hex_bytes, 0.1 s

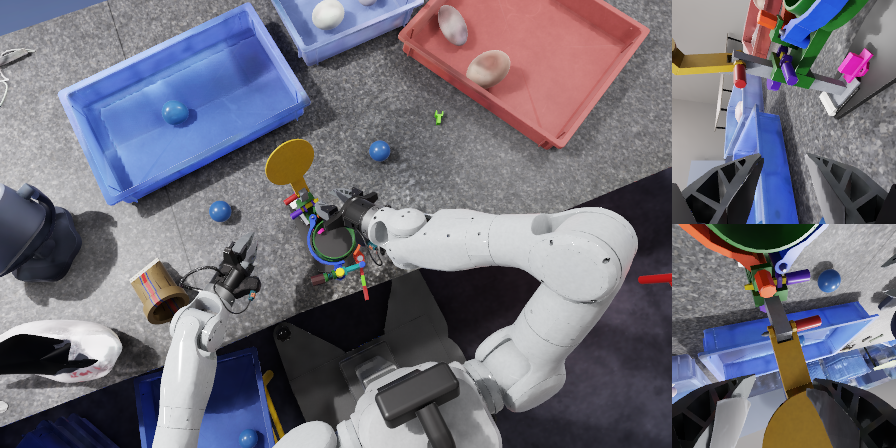R -20 960 308, -64 58 50, -75 -34 -57, 44. L -205 1063 227, 35 39 85, 6 90 -44, 31. Camera 1257, 0 97 24, 100 0 0

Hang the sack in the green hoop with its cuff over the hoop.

81F7D47DE7B781384E72F7D78357D37DC793848975
